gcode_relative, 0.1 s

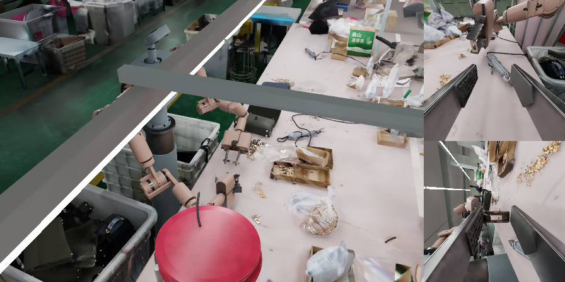R 511 -193 109, 10 97 -22, 13 -23 -96, 38. L 440 -66 112, 7 -94 -33, -100 -7 -2, 50. Camera 872 -1534 1286, -28 78 -56, 94 34 0

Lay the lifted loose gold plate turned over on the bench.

T1 G91 G1 X-3.1 Y3.4 Z3.6 A1.9 B0.8 C-0.7 S31.7
T2 G91 G1 X2.6 Y-4.8 Z4.0 A-2.3 B-0.3 C0.2 S49.7
